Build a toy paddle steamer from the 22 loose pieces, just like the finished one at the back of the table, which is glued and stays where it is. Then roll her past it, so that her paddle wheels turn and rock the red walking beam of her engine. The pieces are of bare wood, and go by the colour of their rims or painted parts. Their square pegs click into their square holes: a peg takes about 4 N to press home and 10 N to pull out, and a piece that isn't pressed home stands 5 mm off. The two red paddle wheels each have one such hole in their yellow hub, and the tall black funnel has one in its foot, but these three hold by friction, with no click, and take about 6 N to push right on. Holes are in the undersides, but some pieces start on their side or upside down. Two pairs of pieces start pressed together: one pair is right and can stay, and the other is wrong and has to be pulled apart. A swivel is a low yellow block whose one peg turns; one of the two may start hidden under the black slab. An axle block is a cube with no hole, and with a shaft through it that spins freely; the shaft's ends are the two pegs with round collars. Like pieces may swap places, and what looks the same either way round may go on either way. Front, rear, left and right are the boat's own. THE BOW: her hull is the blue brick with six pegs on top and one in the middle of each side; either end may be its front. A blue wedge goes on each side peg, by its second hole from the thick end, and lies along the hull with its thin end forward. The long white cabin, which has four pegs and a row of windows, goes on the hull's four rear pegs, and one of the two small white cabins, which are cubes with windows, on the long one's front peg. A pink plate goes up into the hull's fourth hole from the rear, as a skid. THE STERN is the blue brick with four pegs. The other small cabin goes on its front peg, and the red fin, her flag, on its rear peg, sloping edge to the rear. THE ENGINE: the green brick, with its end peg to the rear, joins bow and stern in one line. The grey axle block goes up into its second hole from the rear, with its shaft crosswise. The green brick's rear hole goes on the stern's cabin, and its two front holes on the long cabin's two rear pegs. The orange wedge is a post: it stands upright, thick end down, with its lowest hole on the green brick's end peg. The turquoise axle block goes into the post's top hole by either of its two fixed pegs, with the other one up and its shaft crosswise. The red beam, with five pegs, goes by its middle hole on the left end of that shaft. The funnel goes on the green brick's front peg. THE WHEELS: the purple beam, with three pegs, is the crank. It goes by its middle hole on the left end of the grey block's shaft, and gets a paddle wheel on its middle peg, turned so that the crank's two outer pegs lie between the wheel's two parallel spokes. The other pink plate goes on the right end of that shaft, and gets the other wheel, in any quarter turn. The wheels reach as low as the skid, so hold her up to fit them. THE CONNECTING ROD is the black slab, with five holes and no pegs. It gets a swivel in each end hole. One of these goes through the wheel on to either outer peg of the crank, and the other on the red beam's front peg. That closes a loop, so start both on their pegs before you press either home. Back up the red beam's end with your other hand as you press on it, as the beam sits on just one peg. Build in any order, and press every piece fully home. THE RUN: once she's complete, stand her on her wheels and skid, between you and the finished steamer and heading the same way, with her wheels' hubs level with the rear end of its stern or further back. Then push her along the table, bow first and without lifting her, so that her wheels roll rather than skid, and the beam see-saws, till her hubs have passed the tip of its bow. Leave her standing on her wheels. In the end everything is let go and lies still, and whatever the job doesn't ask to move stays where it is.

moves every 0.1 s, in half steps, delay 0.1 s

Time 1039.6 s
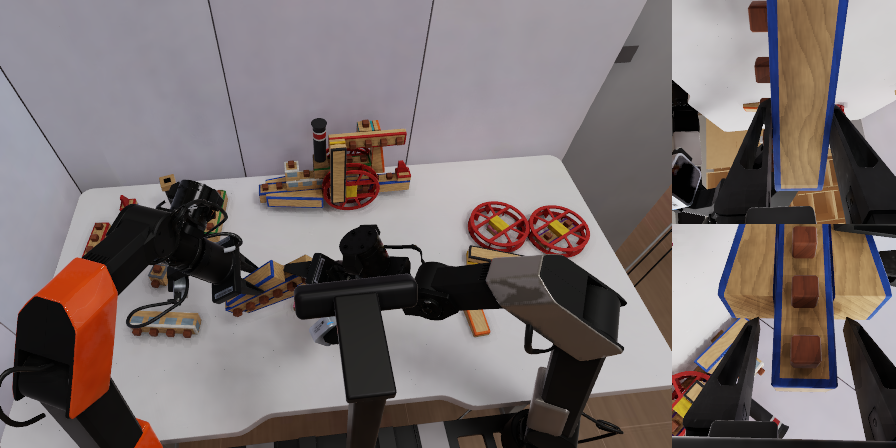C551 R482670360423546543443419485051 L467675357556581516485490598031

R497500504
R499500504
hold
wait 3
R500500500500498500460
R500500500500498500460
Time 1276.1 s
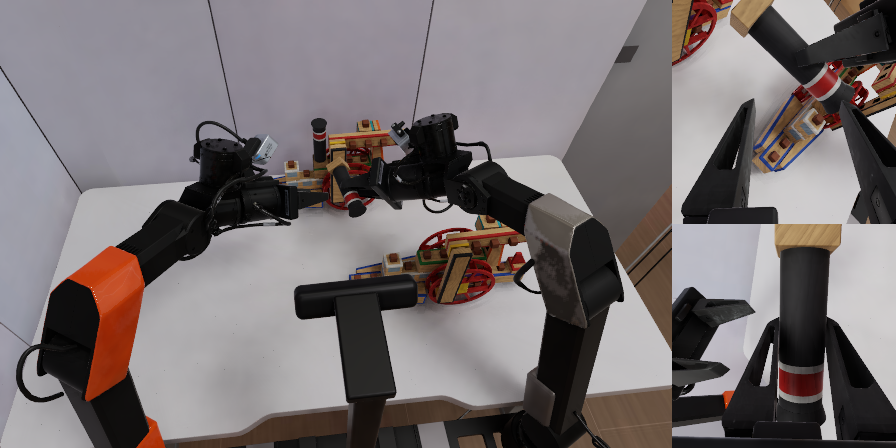C551 R504653393414544525548586517027 L494647385578537550562454437052

R528522520423516518490 L536530537559520540500
R532528518425516516490 L538530537561520542500
R532534516425514514490 L538532535561520542500
R530536514434512512490 L540538531559520544500
R527536512444512509490 L540548531557520546500
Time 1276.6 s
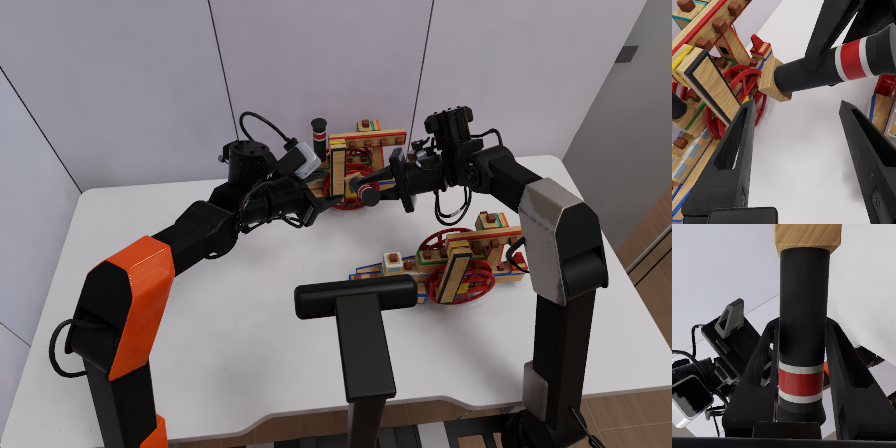C551 R511657396409540507532582452027 L501651394574535557553522418052

R519526509461508507490 L537562525549518541500
R513520506475506505490 L533576523542516536500
R506510503488504502490 L524574515529510528500
R504506501 L517564510519506521500
L510538503509504511500
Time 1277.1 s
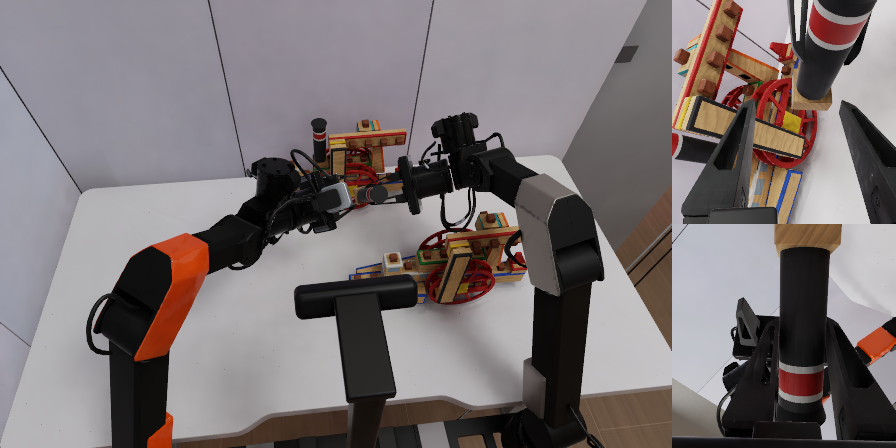C551 R514662397407538503526568431027 L507662399571533562529567431052

L506520501
L504506501
L504504501
L504504501
L504504501
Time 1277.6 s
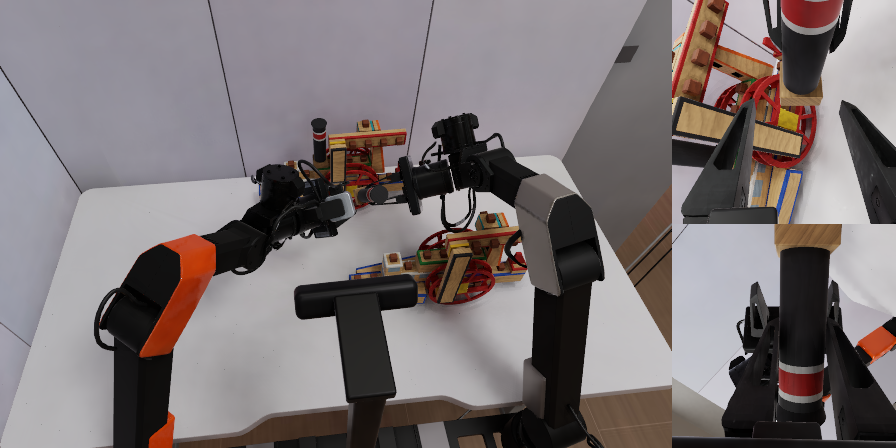C551 R514662397407537502525568431027 L508666399571534562526569432052

L502504500
hold
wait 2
L509504507
L518510516
L522516519
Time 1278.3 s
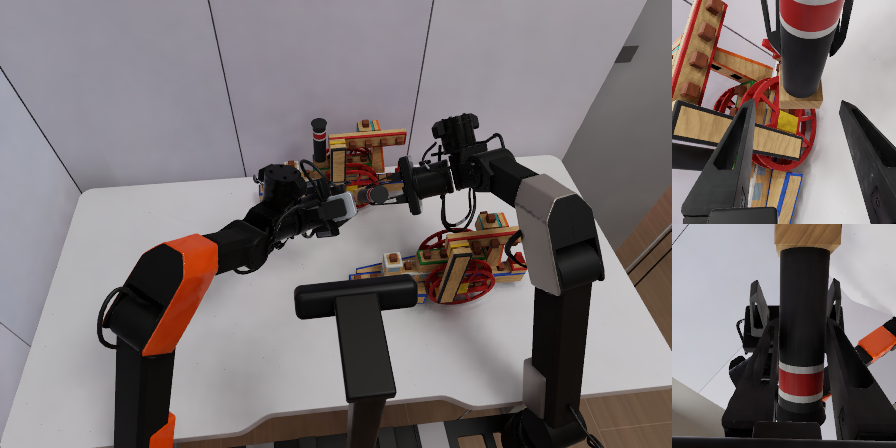C551 R514662397407537502525568431027 L509666400571533562526569433052

L520520517
L520520517
L522518519
L520518519
L518518516
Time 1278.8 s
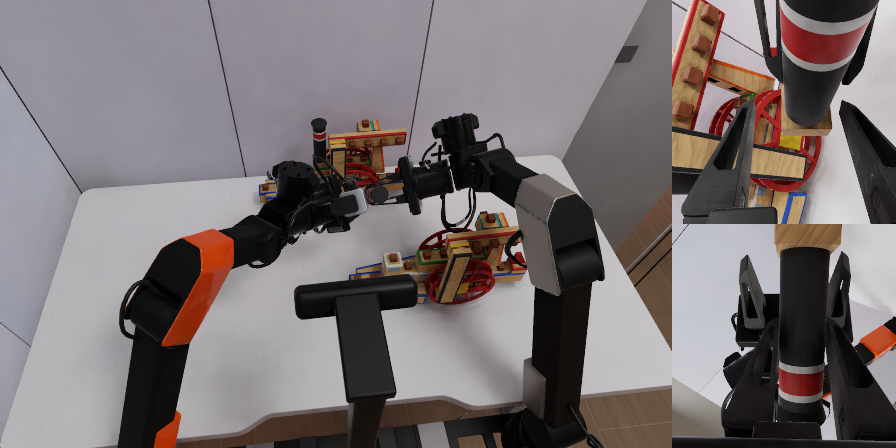C551 R514662397407537502525567431027 L514668404571533562526570433052

L511514509
L505510505
L500504502
hold
hold
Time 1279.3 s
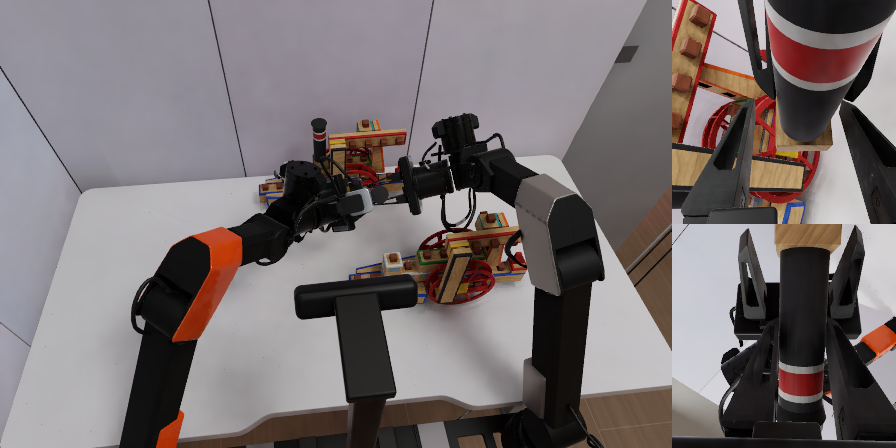C551 R514662397407537502525567431027 L516670406571534562525570433052

hold
L500500500498498500460
L500500500498498500460
L500500500500500500463
L500498500500500500470
L500498500500500500470
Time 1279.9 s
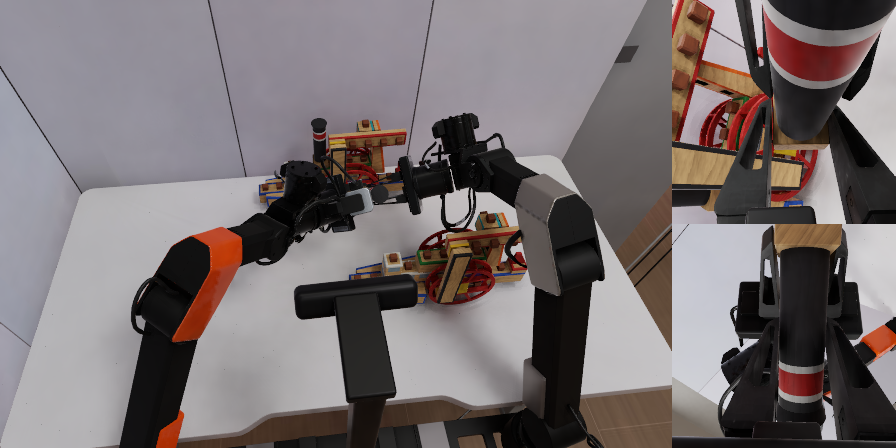C551 R514662397407537503525568431027 L516671406571535562525569432031

L500498500500500500470
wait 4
R498500500500500500519
R498500500500500500519
R500500500500500500515
hold
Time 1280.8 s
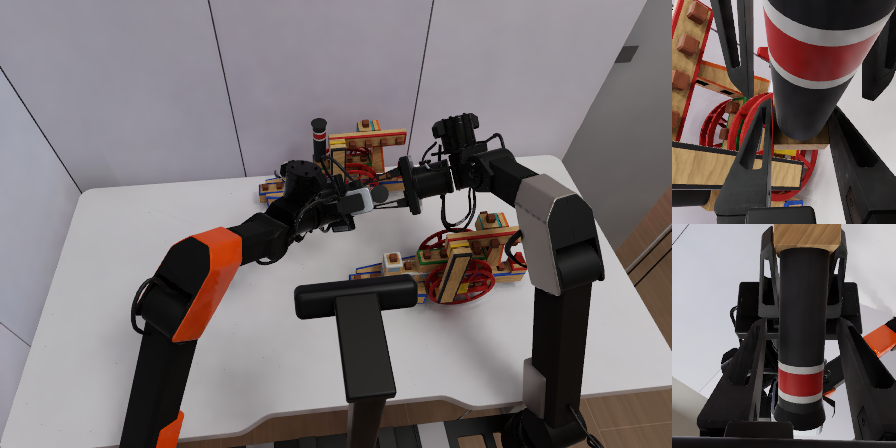C551 R514662397407537503525568431043 L516671406571535562525569432031

hold
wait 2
R527488497
R553476497
R562470502
R554470503
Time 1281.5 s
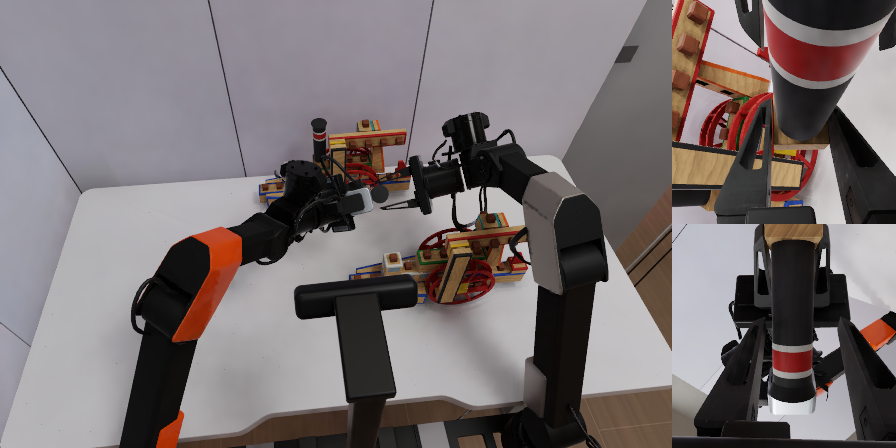C551 R520661397407538502526567430044 L516671406571535562525569432031

R530484502
R512492504
hold
hold
hold
